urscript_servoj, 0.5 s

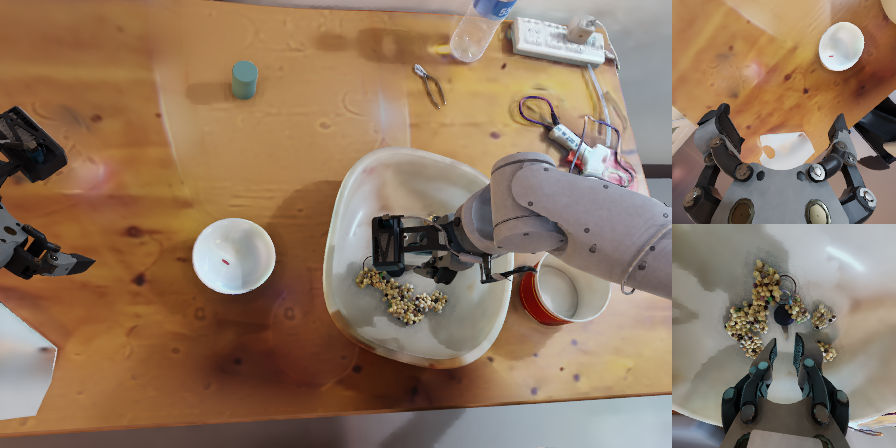R joints -18 -59 -5 -83 -34 -27 56, 398 -88 40, 1 20 -98, 100 -5 0, 23. L joints 95 -34 -102 -102 30 -41 -56, 392 391 187, 42 -39 -82, -69 -73 0, 121. Camera 142 205 874, 34 -19 -92, -4 -98 18
servoj([-0.3177, -1.0259, -0.0932, -1.4404, -0.5897, -0.4717, 0.9745]) # right
rq_move(207) # right
servoj([1.6604, -0.5906, -1.7741, -1.7739, 0.5314, -0.7178, -0.9828]) # left
rq_move(0) # left

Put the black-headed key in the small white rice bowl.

servoj([-0.3356, -1.0425, -0.1020, -1.4041, -0.6134, -0.4758, 0.9436]) # right
rq_move(206) # right
